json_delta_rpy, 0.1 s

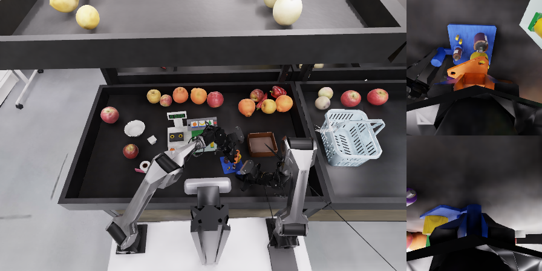R 284 -169 32, 45 61 -65, -80 60 1, 21. L 364 -142 108, 6 -43 -90, 98 20 -3, 34. Camera -160 -4 1084, 54 0 -84, -3 -100 -2

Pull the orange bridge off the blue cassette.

{"right": {"grip": 0.44}, "left": {"grip": 0.00}}
